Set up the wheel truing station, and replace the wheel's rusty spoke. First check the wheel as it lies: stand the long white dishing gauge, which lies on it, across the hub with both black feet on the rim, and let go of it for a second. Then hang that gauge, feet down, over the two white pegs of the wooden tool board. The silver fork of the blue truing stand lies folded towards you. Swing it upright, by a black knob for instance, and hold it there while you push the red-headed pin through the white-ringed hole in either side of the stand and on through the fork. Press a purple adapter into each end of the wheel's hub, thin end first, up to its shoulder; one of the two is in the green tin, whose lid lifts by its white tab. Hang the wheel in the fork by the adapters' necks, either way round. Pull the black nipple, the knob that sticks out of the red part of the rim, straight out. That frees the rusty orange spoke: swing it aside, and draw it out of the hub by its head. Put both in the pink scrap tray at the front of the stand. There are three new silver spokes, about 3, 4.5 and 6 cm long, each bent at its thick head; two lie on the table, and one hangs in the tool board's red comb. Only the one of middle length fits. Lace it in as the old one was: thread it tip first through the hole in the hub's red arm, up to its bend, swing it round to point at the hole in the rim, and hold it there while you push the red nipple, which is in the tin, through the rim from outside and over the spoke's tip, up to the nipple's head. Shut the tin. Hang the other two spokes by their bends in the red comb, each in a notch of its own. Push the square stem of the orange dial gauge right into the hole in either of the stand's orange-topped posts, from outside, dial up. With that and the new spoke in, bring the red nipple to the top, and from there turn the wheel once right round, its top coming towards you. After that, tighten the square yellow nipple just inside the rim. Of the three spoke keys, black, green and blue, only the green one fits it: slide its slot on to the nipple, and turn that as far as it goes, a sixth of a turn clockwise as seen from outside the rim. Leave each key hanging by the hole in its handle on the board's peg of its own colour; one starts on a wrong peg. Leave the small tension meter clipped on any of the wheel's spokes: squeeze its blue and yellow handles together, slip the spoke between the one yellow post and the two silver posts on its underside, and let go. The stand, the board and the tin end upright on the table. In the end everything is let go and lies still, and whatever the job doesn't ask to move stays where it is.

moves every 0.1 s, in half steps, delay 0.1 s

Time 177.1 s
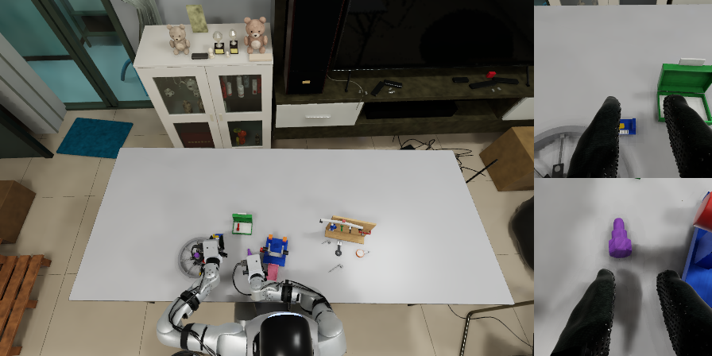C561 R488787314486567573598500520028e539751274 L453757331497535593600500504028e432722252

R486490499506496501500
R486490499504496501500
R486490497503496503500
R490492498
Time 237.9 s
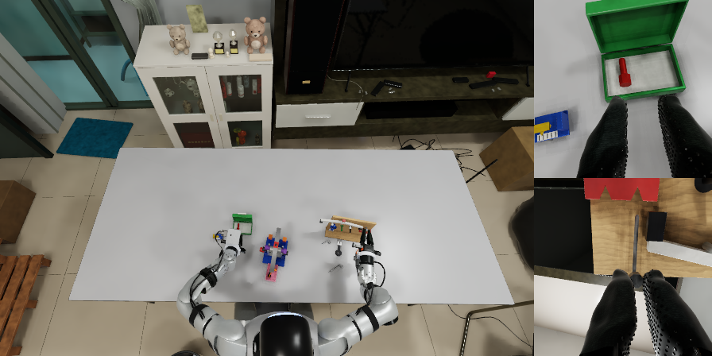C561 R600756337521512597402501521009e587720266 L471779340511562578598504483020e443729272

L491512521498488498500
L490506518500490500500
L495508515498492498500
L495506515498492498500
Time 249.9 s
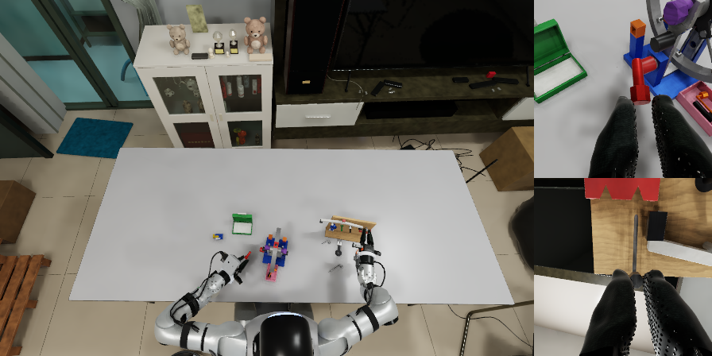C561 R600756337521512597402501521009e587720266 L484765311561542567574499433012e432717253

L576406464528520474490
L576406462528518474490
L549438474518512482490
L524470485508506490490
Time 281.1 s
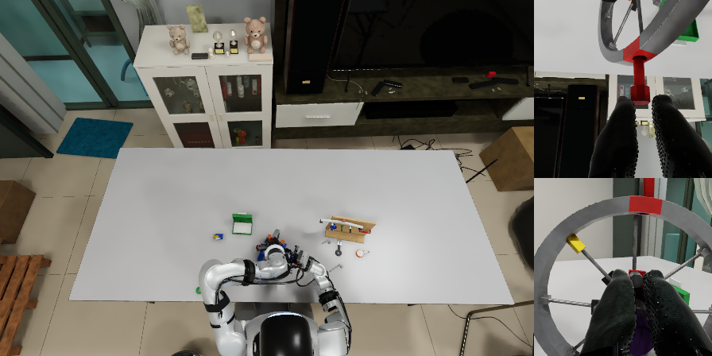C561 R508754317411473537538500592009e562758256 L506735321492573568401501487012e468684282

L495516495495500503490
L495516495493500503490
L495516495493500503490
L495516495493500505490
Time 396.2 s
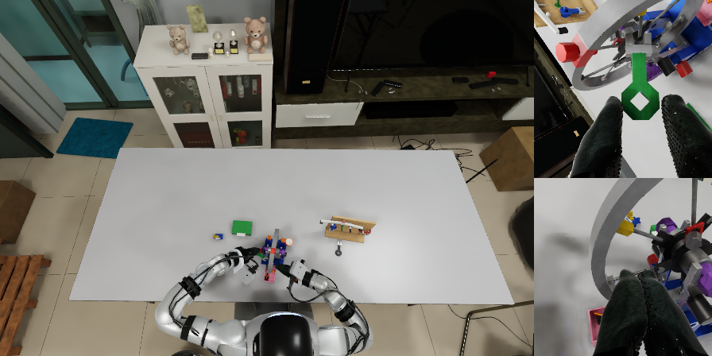C561 R510761303414528542544500590000e577750248 L493747312563569537440573468025e434709261

hold
hold
hold
hold
R511472505506492501514 L489490504500502498490
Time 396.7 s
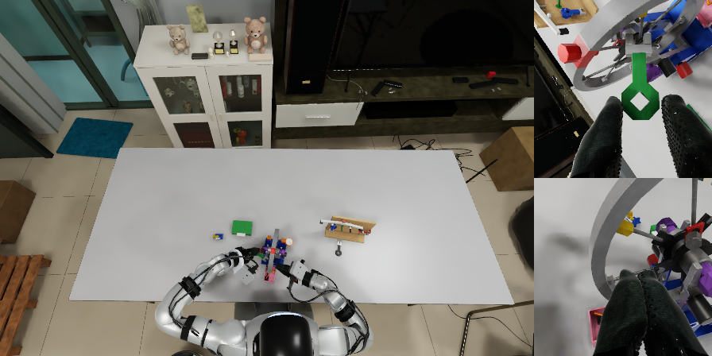C561 R510761303414528542544500590000e578750249 L493747311563568536440573467025e434709260

R521446507510482500509 L478478507500504498490
R528422510512476501505 L470468514502504498490
R519442506507484504500 L482476508
R520434523507480504508 L508444512505512497490
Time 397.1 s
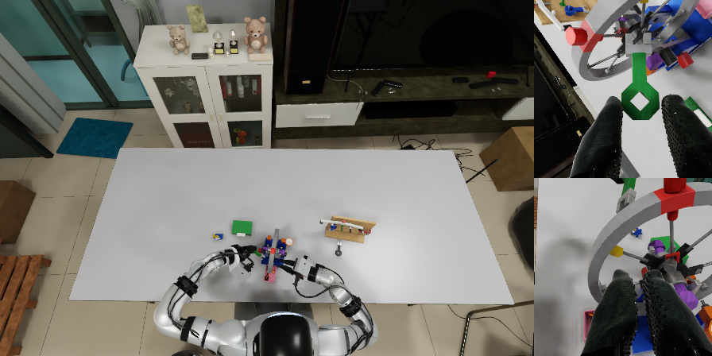C561 R513752304410527535534494594008e581745253 L490743313564568536440573469025e434708260

R524416540512472503508 L529408515507520495490
R522412558512474501512 L528424514528536504490
R516428559508478502508 L509468504543546518490
R509442559506482501505 L496500501557554529490
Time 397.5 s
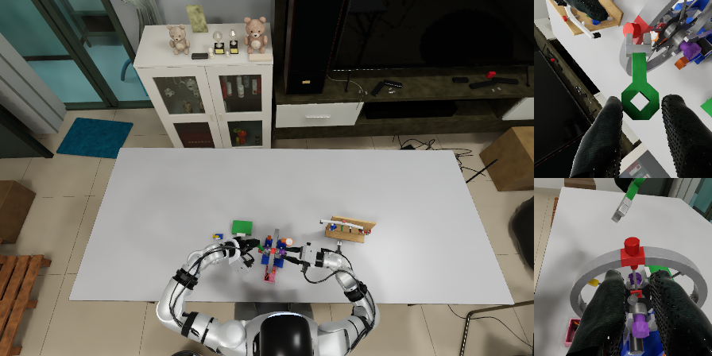C561 R515738311405524521519487597020e582739263 L493731315569565532436575486025e436706264

R507466541502490500500 L498502500538538521490
R506470544502492500508 L498504502538538521490
R505462552504488501508 L498502502546544523490
R503446568508486500505 L498502502557554527490
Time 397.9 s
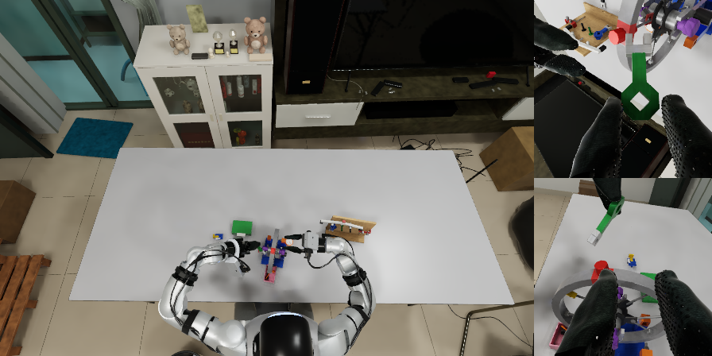C561 R515731318403523512509485598027e578734273 L493731315569565532428565525025e437707266

R506470548504492499500 L495504503540536521490
R506490526 L495502503553546528490
R505500507 L498500502570564534490
R501494504 L495502503588582544490e500528502
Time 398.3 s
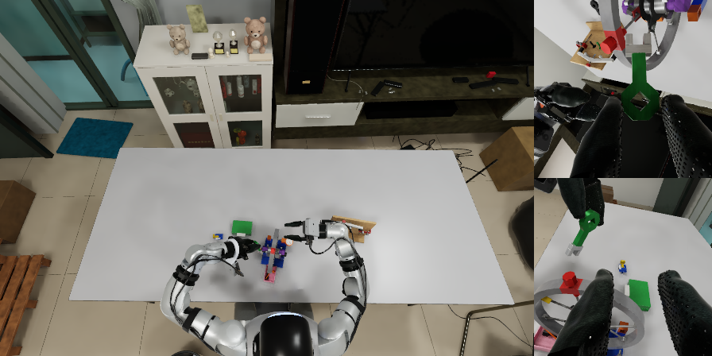C561 R516726325403523508504482598030e574730280 L493731314570564531434543562025e437708267

R501492504 L492500508596584548490e491506486
R501492504 L512472519573564531490
R500494502 L533454520541550517490
R500494502 L549450519515538505490
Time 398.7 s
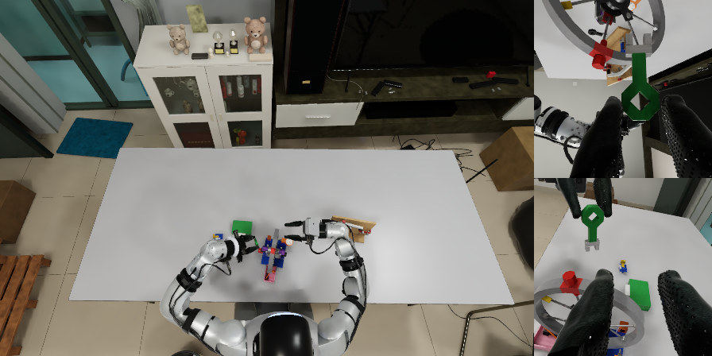C561 R516726325403523508504482598030e574729280 L495728315571564530467493594025e437708267

R500496502 L539462527505528505490
L536470524503524507490
L529474525501520506490
L520482521501516506490
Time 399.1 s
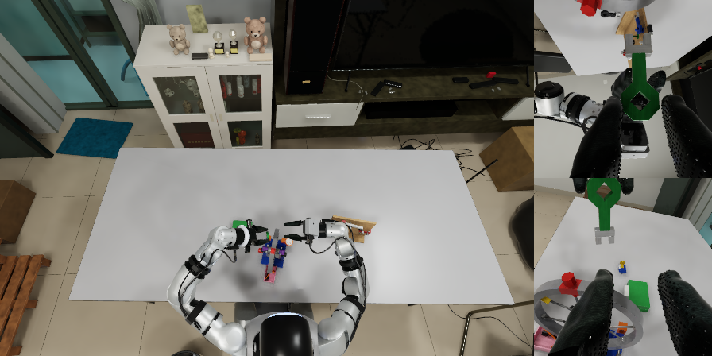C561 R516726325403523508504482598030e574729280 L504718319575564520486486598025e444699274

L520496521503514507490
L518508518504512509490
L517512516504512509490
L513510515505510507490
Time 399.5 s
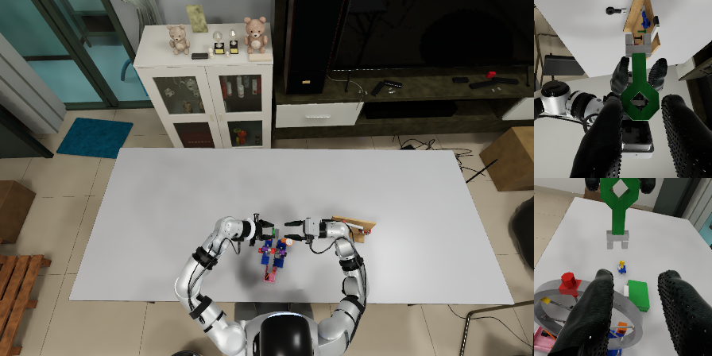C561 R516726326403523508504482598030e574729280 L508716321574566513496485599025e449695278

L511508513505508507490
L511508513505508507490
L512506511505508507490
L512506511503508505490
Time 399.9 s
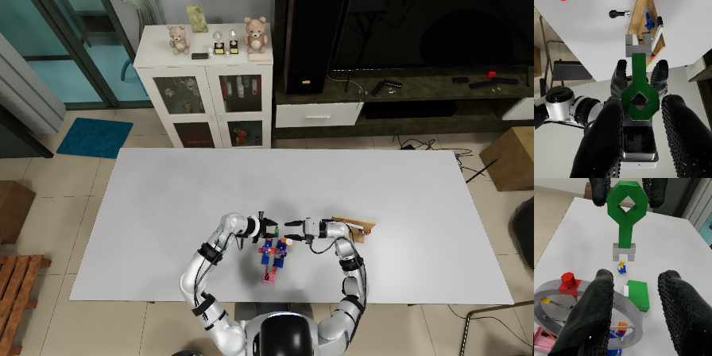C561 R516726326403523508504482598030e574729280 L511718322573568510503483599025e453693280

L506504510503504505490
L503502507e511484498
L499500504e507484495
hold
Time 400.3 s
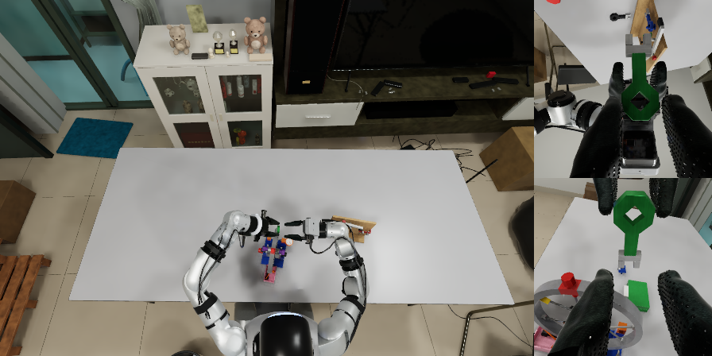C561 R516726326403523508504482598030e574729280 L512718323572569508506482598025e455692281

L497504505
L499500506
L499500504
hold
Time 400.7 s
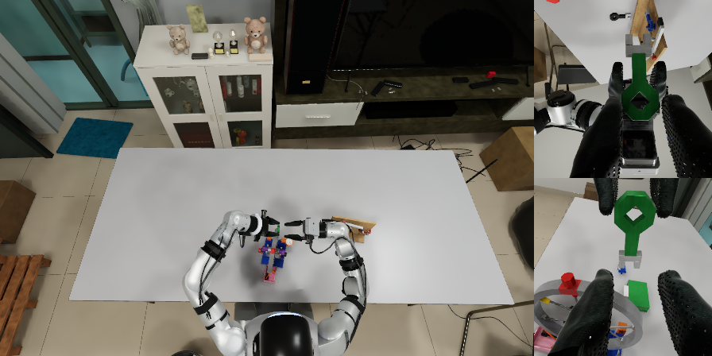C561 R516726326403523508504482598030e574729280 L512718324572569508505482598025e455691281

hold
hold
hold
R488502499
R477504501499500496500
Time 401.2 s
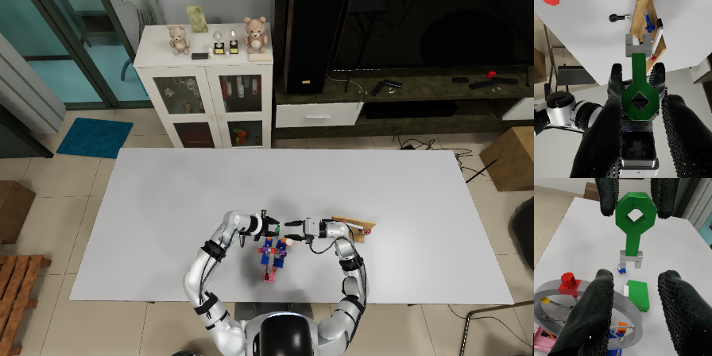C561 R516725326403523508504482598030e574729280 L512718324571570509505482598025e456691281

R473508502
R484510500
R485510501
R485508501499502496500
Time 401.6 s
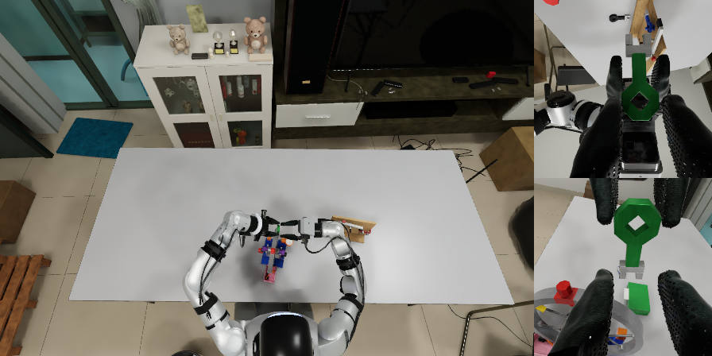C561 R512726326403524508503482598030e572729281 L512718324571570509505482598025e456691281

R482508500
R488508499
R488508499
R485508501
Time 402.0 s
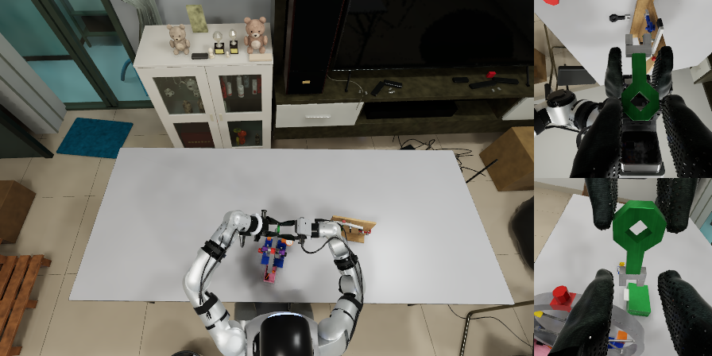C561 R510726326404525509504482598030e571730282 L512718324571570509505482598025e456691281

R485506501
R492506500500500498470
R496504499500500498470
R498504500500500500482
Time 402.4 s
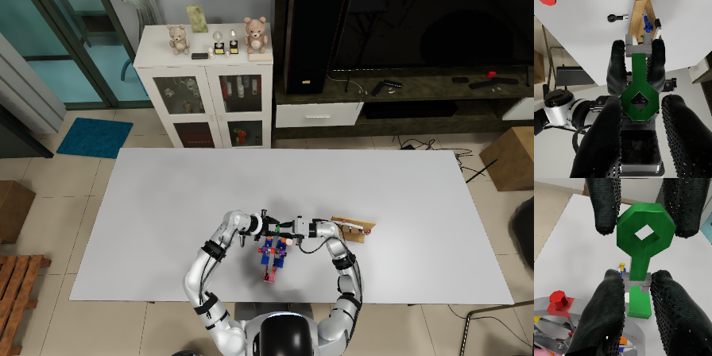C561 R508727326404525508504482598019e570730282 L512718324571569510505481598025e456691281

R498504500500500500482
R498504500500500500482
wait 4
L500498500500502498514
L500498500500502498511
L500498500500500498509
L499500504
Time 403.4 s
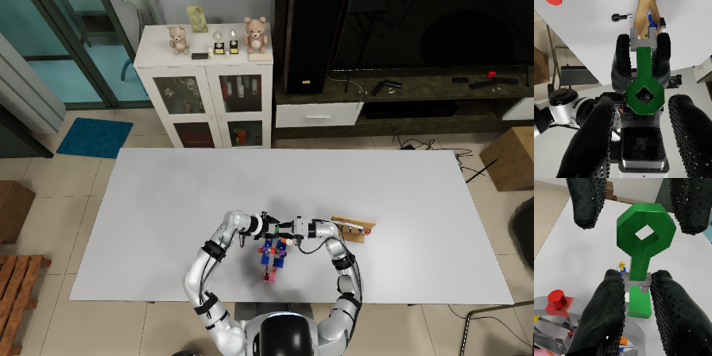C561 R508728326404525509504481598019e570730282 L512718323571570508507482598035e456691281

L499502504
hold
L484488498
L470472497
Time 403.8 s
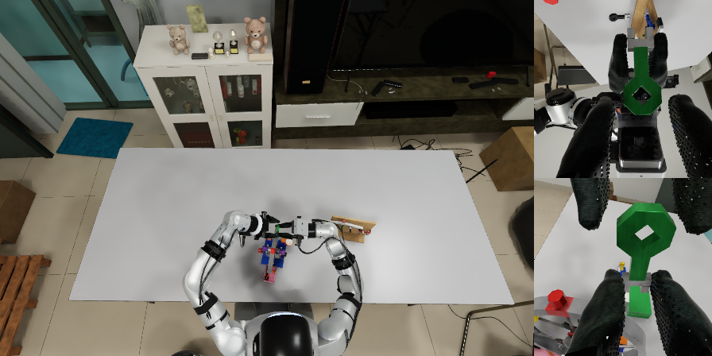C561 R508728326404525509504482598019e570730282 L511718324572569509505482598035e455691280

L460462495
L460460497
R521514486498516500490 L472474498e502476484
R541530472496530501490 L487488501e507478489
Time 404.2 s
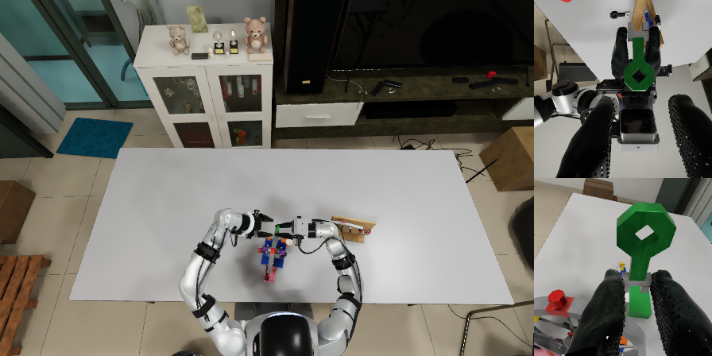C561 R509728326404526510505482598019e571731281 L506712323572569509505482598035e454689278

R538524467497526503490 L494502501
R537516473501528504490 L495508503
R548524480501534506490 L498504502
R536520485499526504490
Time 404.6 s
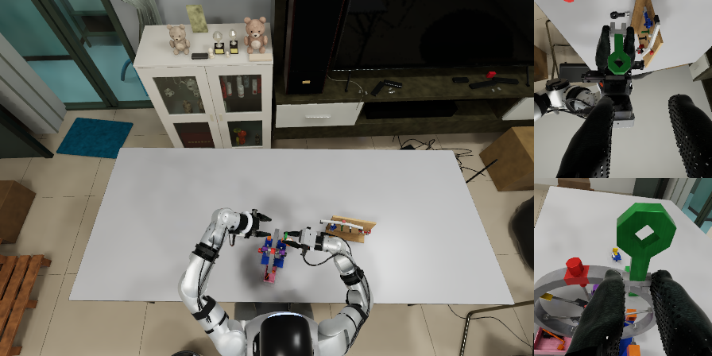C561 R517735322407526527524485596019e578736271 L505711323572569509505482598035e454687277

R536518494501528504490 Le510484494
R547526502499536504490 Le512482494
R563544504497544503490
R563538510499546504490 L497506503
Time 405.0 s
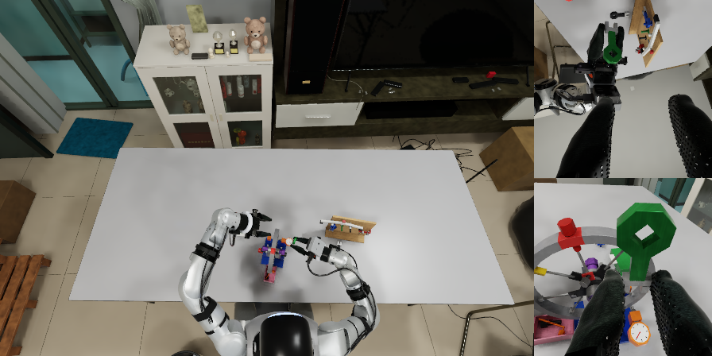C561 R525742320414525545543489590019e582741260 L505711323572569509506481598035e455685276

R566538515499546504490
R566540517500546502490
R567542519500546502490
R568544517500546502490
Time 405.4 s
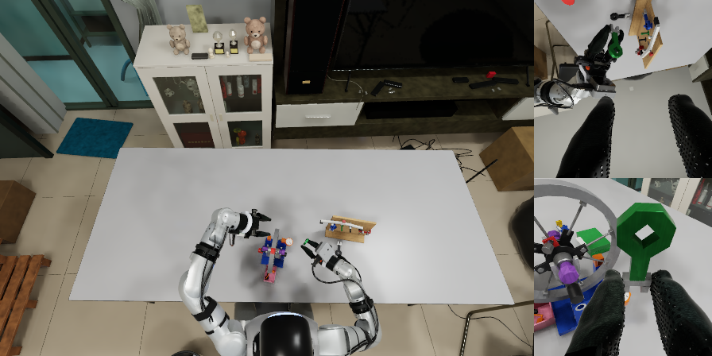C561 R537750322429526566566493574019e582745249 L504712323572569509505482598035e455685276

R568546517498546502490
R570550516496548501490 Le507488495
R571552514496548501490 Le509488496
R571554512496546501490
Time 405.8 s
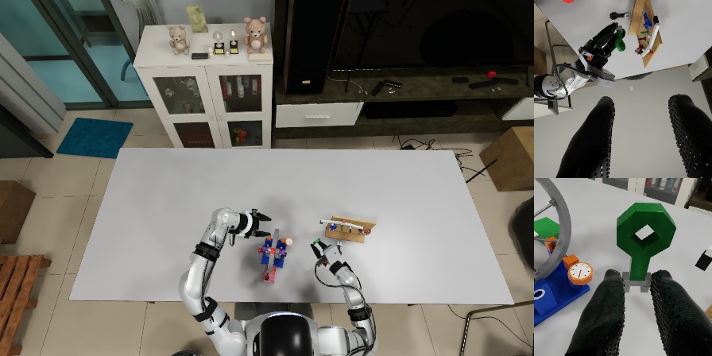C561 R548758325450526582585496553019e579748243 L505711323572569509506481598035e456684276

R571554514496546501490 L496504501
R571554514494546501490
R570556516494546501490
R570558518494546501490
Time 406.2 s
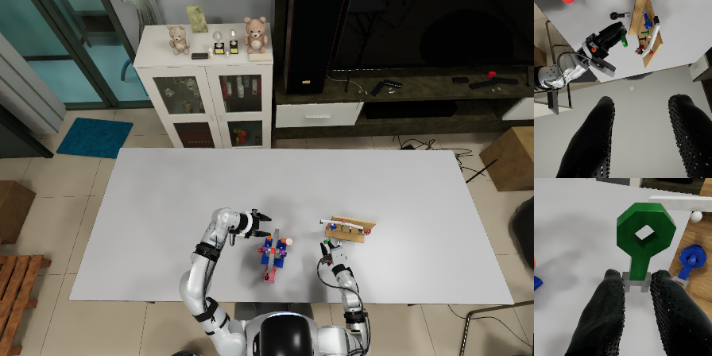C561 R560767328474528592596499528019e575752240 L504711323572569509505482598035e456684276

R547540510496530499490
R542538515496528499490
R542536524496528499490
R539538525494528501490
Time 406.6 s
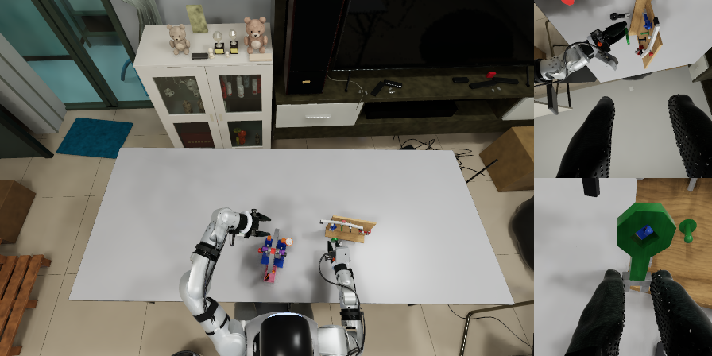C561 R570774332493530595600500507019e571755242 L504712323572569509505482598035e456683276

R534536520494524499490
R527528518494518499490
R521524517497514497490
R518520512497512497490
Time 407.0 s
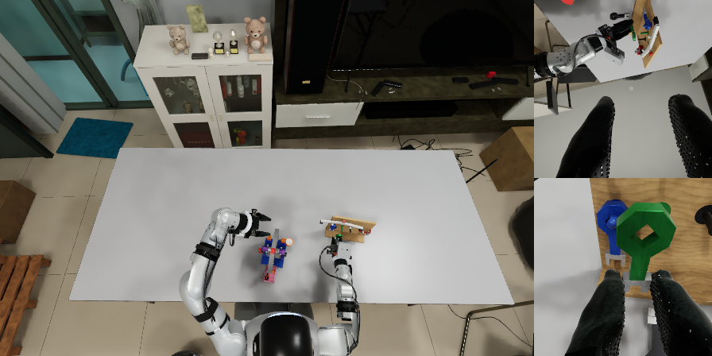C561 R576778337506532595600501493019e568757248 L504711323572569509505482598035e457683276

R510518508498510498490
R508514508498508498490
R506512510498506498490
R506510510498506498490
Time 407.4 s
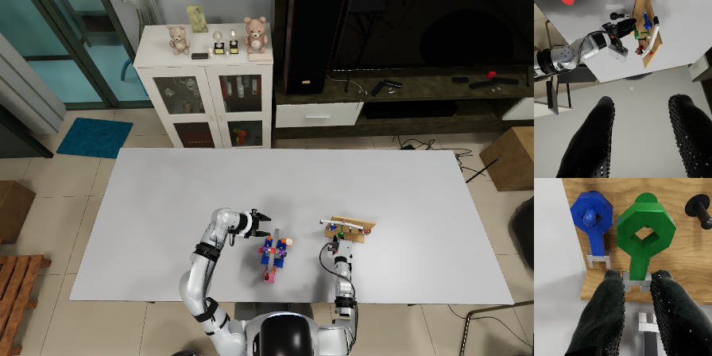C561 R578781339513533594599501486019e567757251 L504711323572569509505482598035e457683276

R504510509
R503508505498502498490
R500506502
R496504499
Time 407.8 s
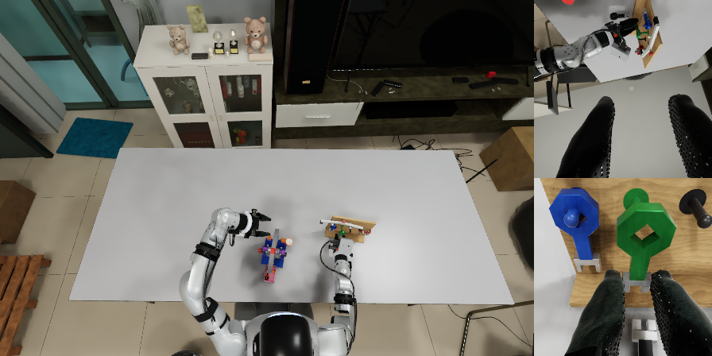C561 R580782340516534593598502483019e566757253 L504711323572569509505482598035e457683276

R494500501
R492500500
R492500500
R492500500
R492500500
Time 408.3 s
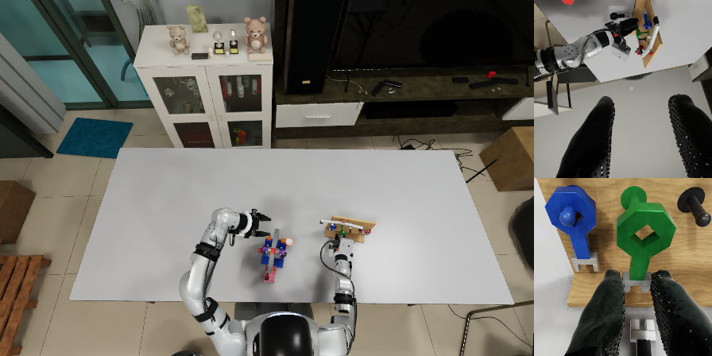C561 R580782340516534593598501482019e566757253 L504711323572569509505482598035e457683276

R494500499
hold
hold
hold
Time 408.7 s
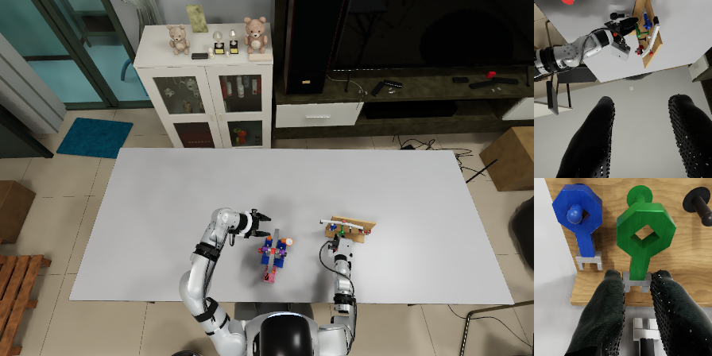C561 R580782340516534593599500483019e566757253 L504711323572569509505482598035e457683276

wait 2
R502498502
R503496505
R503496505
R503498503
hold
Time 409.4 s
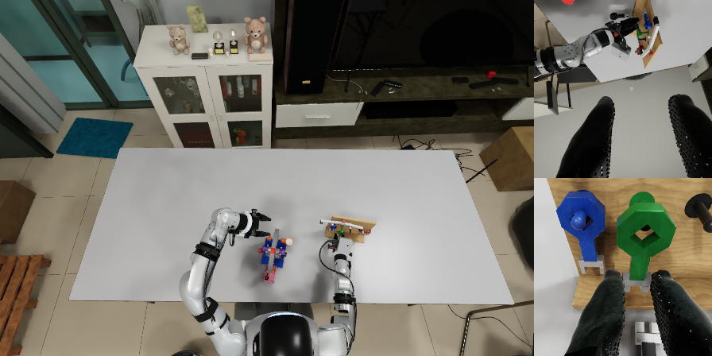C561 R579782341515533593599500484019e566757253 L504711323572569509505482598035e457683276

hold
hold
hold
hold
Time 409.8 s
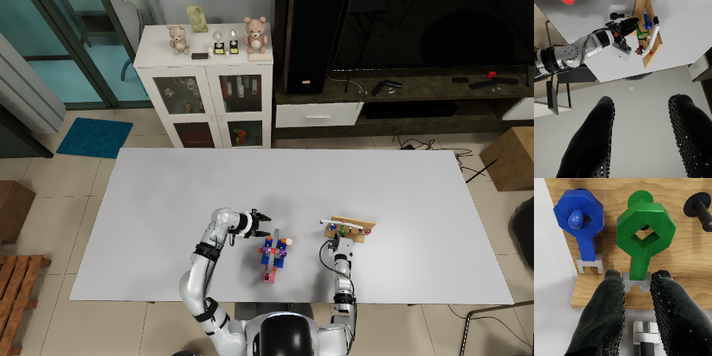C561 R580782341516534593599500483019e566757253 L504711323572569509505482598035e457683276

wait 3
R501500504
R500500508
R502500511
R502500509
R501500506
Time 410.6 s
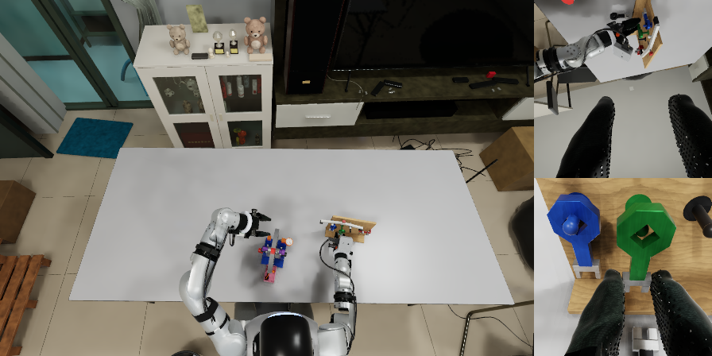C561 R580782342516534593599500483019e566757255 L504711323572569509505482598035e457683276

hold
hold
hold
hold
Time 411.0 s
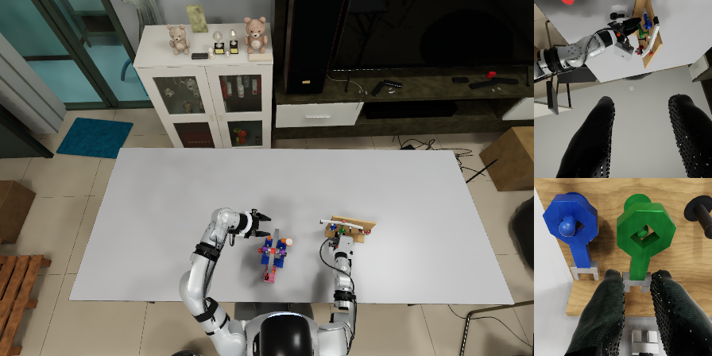C561 R581782342516534593598500483019e566756255 L504711323572569509505482598035e457683276

R501498506
R501500513
R502502511
R504504511
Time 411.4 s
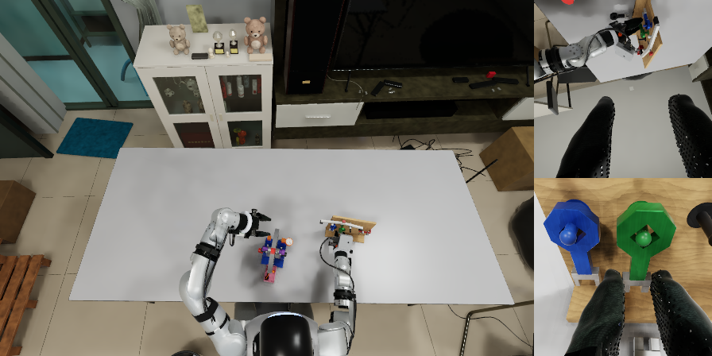C561 R581782344516534593599501483019e566756257 L504711323572569509505482598035e457683276

R501506513
R502504509
R500504502
R498502500500500500514
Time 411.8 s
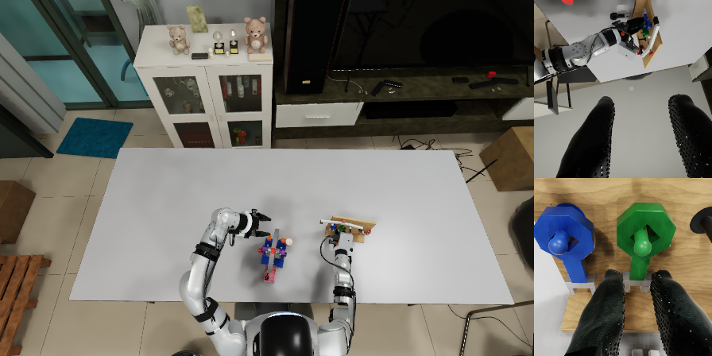C561 R581782346516534593598500483019e566755259 L504711323572569509505482598035e457683276

R498502500500500500507
hold
hold
hold
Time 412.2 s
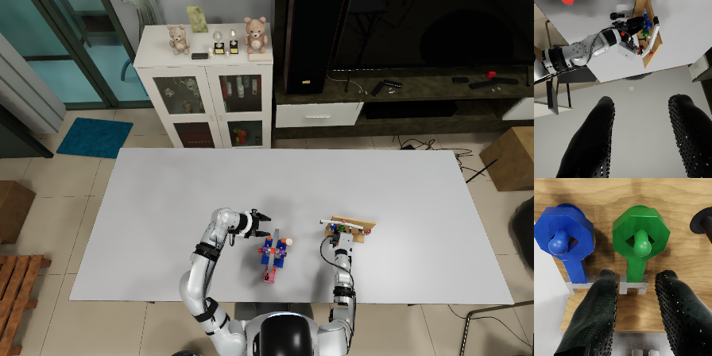C561 R581782346516533593598500483026e566756258 L504711323572569509505482598035e457683276

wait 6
R497492479
R492484455
R490486444489500502500
R492488453482500506500
